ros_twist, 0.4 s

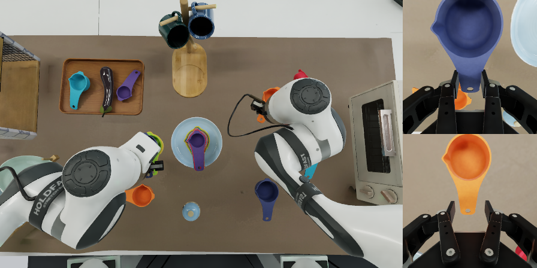R 608 -233 53, 12 -8 -99, -48 -88 1, 54. L 430 166 103, -3 0 -100, 9 -100 -1, 34. Camera 461 -5 753, 11 0 -99, 0 -100 0

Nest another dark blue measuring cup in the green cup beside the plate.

right_twist: {linear: {x: 0.002, y: -0.001, z: -0.012}, angular: {x: 0.00, y: 0.00, z: 0.00}}
right_gripper: {position: 0.053}
left_twist: {linear: {x: 0.001, y: -0.001, z: -0.024}, angular: {x: 0.00, y: 0.00, z: 0.00}}
left_gripper: {position: 0.000}
